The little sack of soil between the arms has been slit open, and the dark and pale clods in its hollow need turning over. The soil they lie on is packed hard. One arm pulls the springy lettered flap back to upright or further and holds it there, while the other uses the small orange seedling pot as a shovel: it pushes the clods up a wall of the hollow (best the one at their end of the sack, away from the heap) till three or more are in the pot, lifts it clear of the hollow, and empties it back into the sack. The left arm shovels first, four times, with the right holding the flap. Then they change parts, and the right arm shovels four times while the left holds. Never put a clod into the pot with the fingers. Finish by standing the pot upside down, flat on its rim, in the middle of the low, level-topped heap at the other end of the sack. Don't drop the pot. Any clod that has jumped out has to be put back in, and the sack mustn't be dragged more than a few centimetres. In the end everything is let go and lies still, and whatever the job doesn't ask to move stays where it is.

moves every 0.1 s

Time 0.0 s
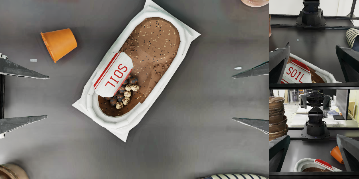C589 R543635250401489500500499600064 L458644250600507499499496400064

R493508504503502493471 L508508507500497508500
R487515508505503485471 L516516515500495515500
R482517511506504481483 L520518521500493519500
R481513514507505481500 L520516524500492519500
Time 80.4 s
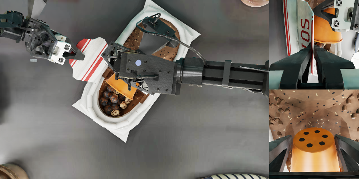C589 R498707266502600502579500439057 L468689274574564479555425463001

R493511484489499507490
R494509483488499507490
R494508483488499507490
R494506484488499508490
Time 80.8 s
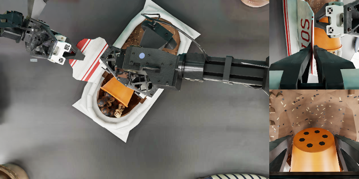C589 R494709261492599487580499439057 L468689274574564479555425463001

R494505485489499508490
R496503488489499508490
R498501489488499508490
R499500492488500508490
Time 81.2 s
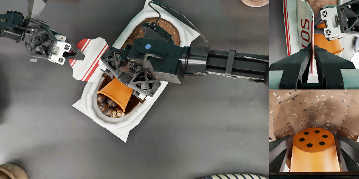C589 R492710257482595473580498440057 L468689274574564479555425463001

R500498493488500508490
R501496494488500509490
R502495496488500509490
R506492503488501508490
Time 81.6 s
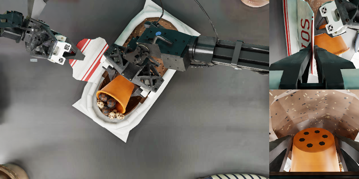C589 R492708256472587460581499441057 L468689274574564479555425463001

R509487507489501507490
R515478513492500505490
R519472517494500502490
R517461514497500501490
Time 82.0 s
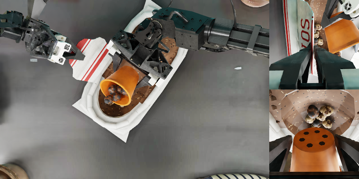C589 R495698262466581453580499440057 L468689274574564479555425463001

R514454510
R508469503
R503485500
R501498499
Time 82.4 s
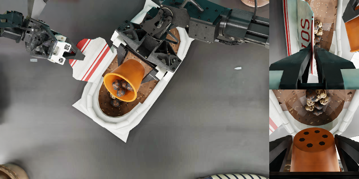C589 R498689264466581452580498440057 L468689274574564479555425463001

hold
hold
hold
hold
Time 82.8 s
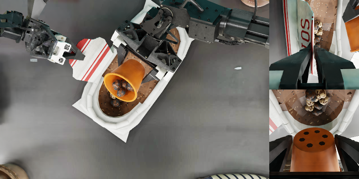C589 R498689264466581452580498441057 L468689274574564479555425463001

hold
R501508499506500495490
R502515500513499490490
R501514497517498487490
R499514495518497486490
